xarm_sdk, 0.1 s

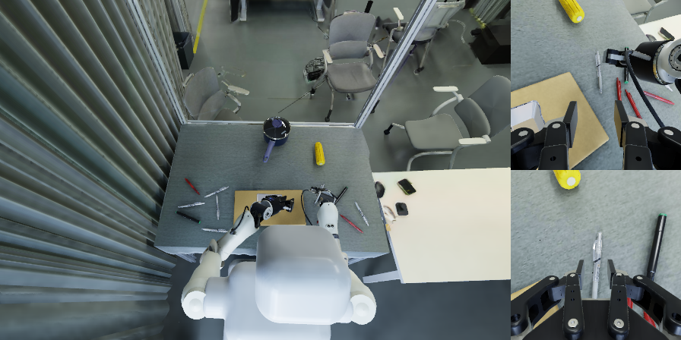R 509 -274 76, 56 -17 -81, -39 -92 -8, 34. L 400 -76 227, 48 -62 -62, -49 -78 39, 37. Camera 2 47 1259, 47 3 -88, 3 -100 -2
right.set_servo_cartesian([508.9, -274.2, 76.1, -174.5, -35.2, -26.4])
right.set_gripper_position(327)
left.set_servo_cartesian([400.1, -75.9, 226.6, 148.2, -42.7, -9.6])
left.set_gripper_position(360)

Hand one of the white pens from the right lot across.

right.set_servo_cartesian([509.9, -271.7, 64.9, -176.4, -30.5, -26.3])
right.set_gripper_position(326)
left.set_servo_cartesian([395.8, -88.2, 230.2, 143.6, -44.0, -10.9])
left.set_gripper_position(366)
